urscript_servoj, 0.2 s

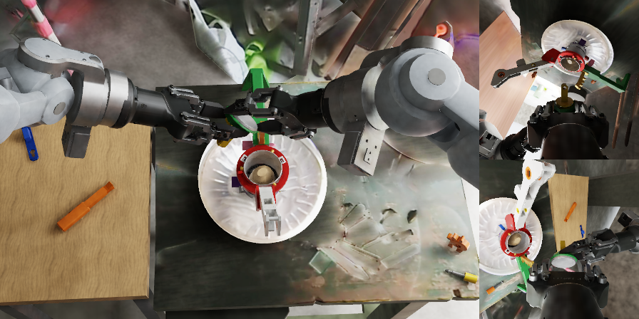R joints 0 58 -41 97 -26 23 -49, 519 90 209, 22 70 -68, 0 70 72, 58. L joints -51 -41 125 -93 75 2 -40, 514 101 201, 18 -83 -53, 85 40 -35, 44. Camera 92 60 959, 43 4 -90, 8 -100 0
servoj([-0.0043, 1.0063, -0.7084, 1.6886, -0.4568, 0.4076, -0.8515]) # right
rq_move(110) # right
servoj([-0.8895, -0.7086, 2.1751, -1.6224, 1.3036, 0.0278, -0.7030]) # left
rq_move(144) # left

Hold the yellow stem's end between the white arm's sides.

rq_move(213) # right
rq_move(255) # left
